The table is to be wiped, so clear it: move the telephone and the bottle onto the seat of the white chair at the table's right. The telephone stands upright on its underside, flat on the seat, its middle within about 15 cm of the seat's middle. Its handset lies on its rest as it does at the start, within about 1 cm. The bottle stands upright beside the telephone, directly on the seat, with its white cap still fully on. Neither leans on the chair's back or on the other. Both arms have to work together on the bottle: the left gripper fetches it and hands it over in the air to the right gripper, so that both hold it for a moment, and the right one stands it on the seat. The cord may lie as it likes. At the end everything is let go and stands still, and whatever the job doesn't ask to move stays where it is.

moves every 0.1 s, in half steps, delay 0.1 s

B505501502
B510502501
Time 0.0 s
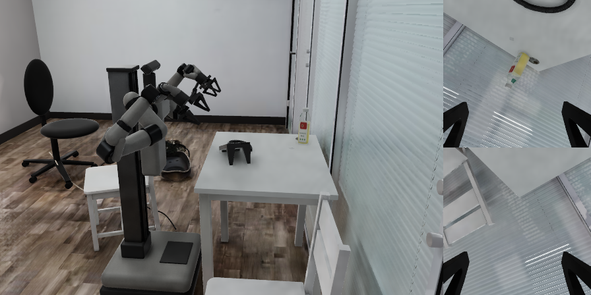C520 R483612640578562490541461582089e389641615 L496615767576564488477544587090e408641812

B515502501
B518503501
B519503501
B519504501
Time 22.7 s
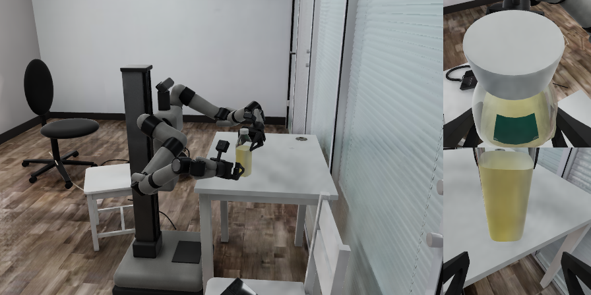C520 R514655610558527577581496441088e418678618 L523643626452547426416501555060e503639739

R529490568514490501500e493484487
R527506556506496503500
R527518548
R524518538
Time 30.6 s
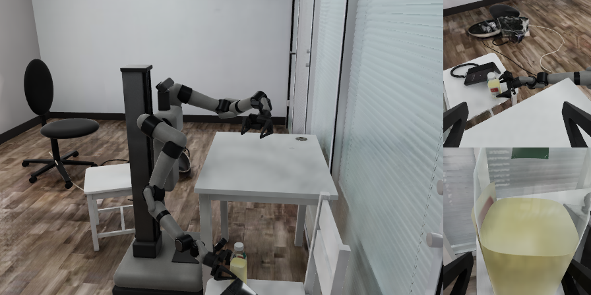C520 R515750569592522466466499406081e420704648 L531633640451546426417501556089e504630747

R441472518
R459482512
R469484507
R476478504
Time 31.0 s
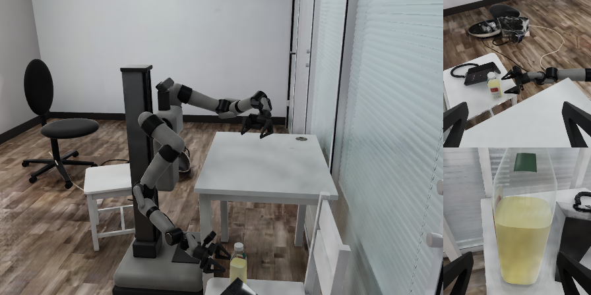C520 R507745572591522466466500406081e409704652 L531633640451546426417501556089e504630747

R482472500
R484482500
R484488502
R486490499
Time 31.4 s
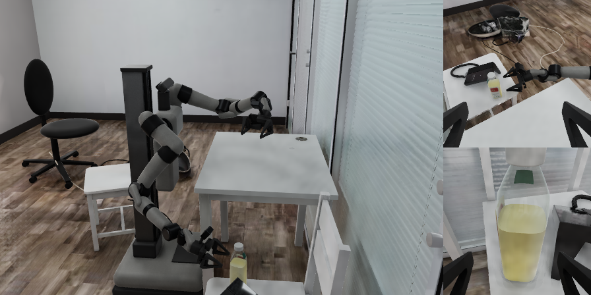C520 R505739573592522466466499406081e405703654 L531633640451546426417501556089e504630747

R486490499
R488490499
R488488499e498506518
R490492499e502508518
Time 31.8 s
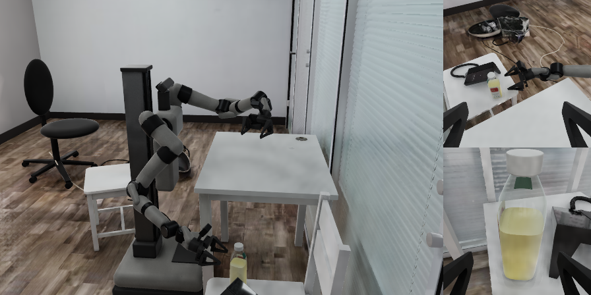C520 R503737573591522465464500407081e404703655 L531633640451546426417501556089e504630747

R494498501
Le498492502
Le498492502
hold
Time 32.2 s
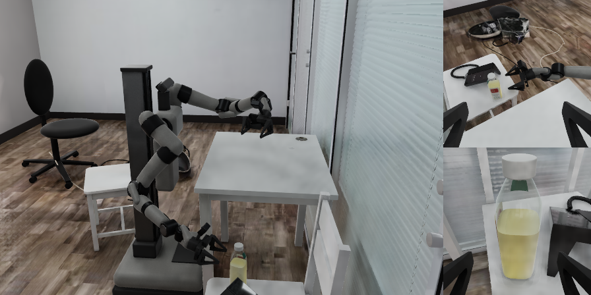C520 R502736573591521465464501407081e404704657 L531632640451546426417501556089e504629747

hold
hold
hold
hold
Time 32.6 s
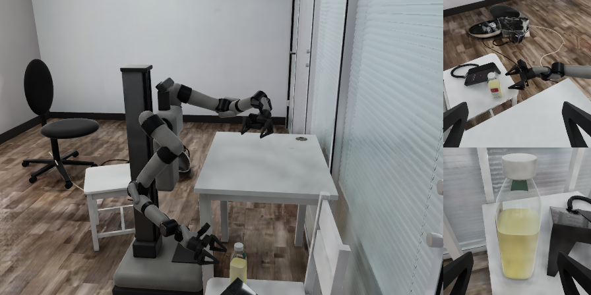C520 R502736573591522465464501407081e404704657 L531632640451546426417501556089e504629748

hold
hold
hold
hold
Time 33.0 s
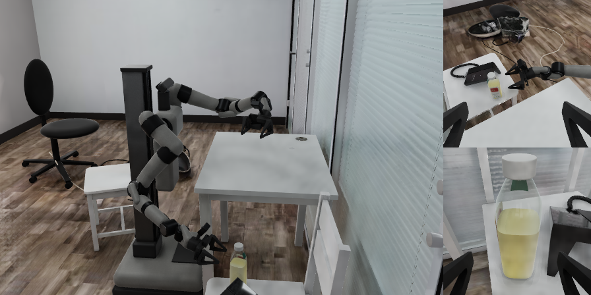C520 R502736573591522465464501407081e404704657 L531633640451546426417501556089e504629748

hold
hold
hold
hold
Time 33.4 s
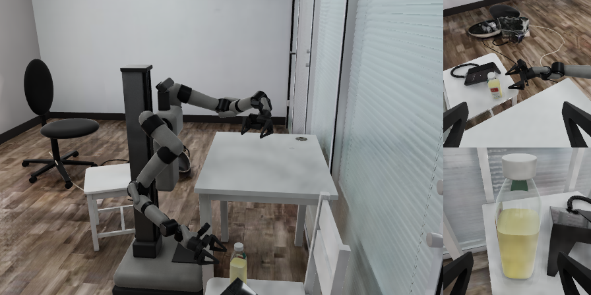C520 R502736573591522465464501407081e404704657 L531633640451546426417501556089e504629748

hold
hold
hold
hold
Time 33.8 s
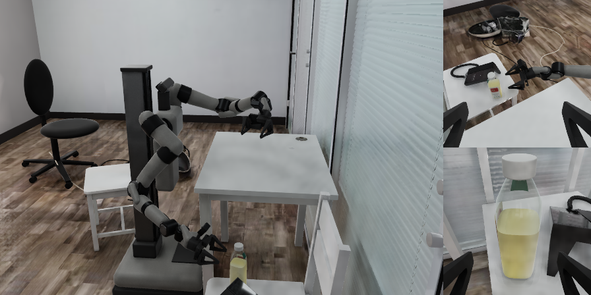C520 R502736573591522465464501407081e404704657 L531633640451546426417501556089e504629748

done
